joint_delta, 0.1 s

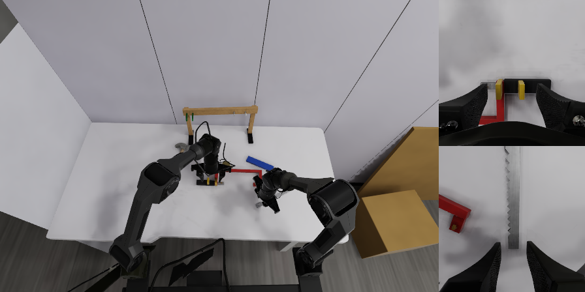R joints 30 97 -41 -3 37 95, 222 -178 44, -1 1 -100, -90 -44 0, 32. L joints -38 130 -99 -5 72 -32, 315 39 58, -22 2 -98, 5 100 1, 65. Camera -120 3 1015, 53 0 -85, -1 -100 -1

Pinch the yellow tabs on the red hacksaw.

R501503505498494505501 L501492495502503496501
